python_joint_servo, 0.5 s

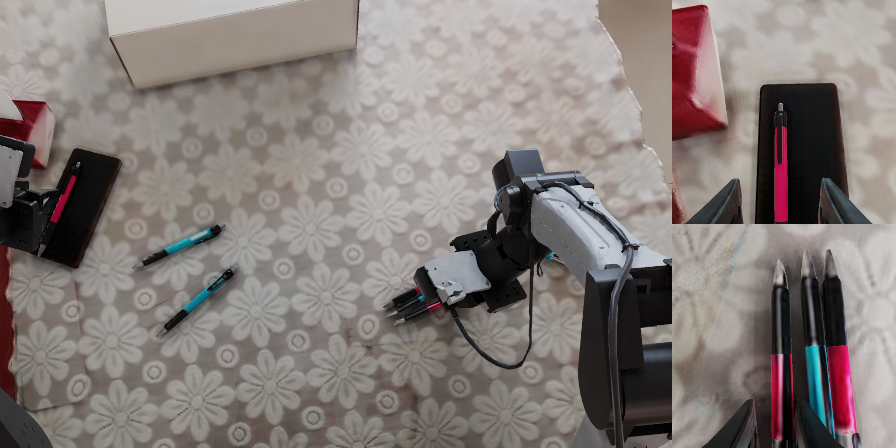R joints -2 113 66 -57 -28 -113, 284 -163 22, -19 49 -85, 95 30 -4, 20. L joints 25 117 82 -23 32 40, 482 359 92, 63 -29 -72, -40 -91 1, 39. Camera 99 18 951, 32 -4 -95, -14 -99 0
right.servo_j([-0.043, 1.976, 1.151, -0.989, -0.494, -1.972])
right.gripper.move(0.020)
left.servo_j([0.437, 2.046, 1.436, -0.404, 0.552, 0.691])
left.gripper.move(0.039)

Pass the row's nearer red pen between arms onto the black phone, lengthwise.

right.servo_j([-0.057, 1.994, 1.166, -1.000, -0.479, -1.997])
left.gripper.move(0.040)
